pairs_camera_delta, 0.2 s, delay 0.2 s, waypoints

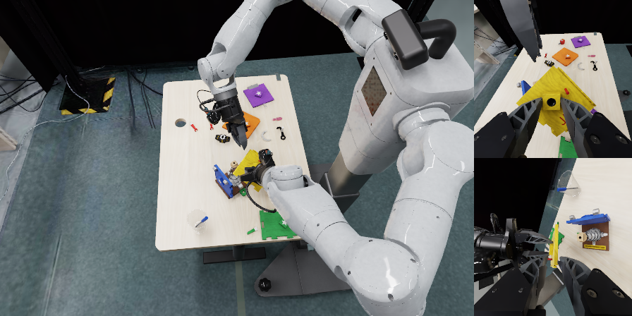R 21 -45 977, 30 91 30, -36 -18 92, 23. L 55 35 990, -28 -15 95, 95 -17 25, 30. Camera 1071, 0 -50 -86

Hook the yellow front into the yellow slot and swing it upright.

R: position x=-2 y=+3 z=-4 rotation rx=+0.3 ry=+2.6 rz=+0.7 grip=-1 | L: position x=-6 y=+1 z=-10 rotation rx=+0.9 ry=-1.2 rz=+2.4 grip=-30
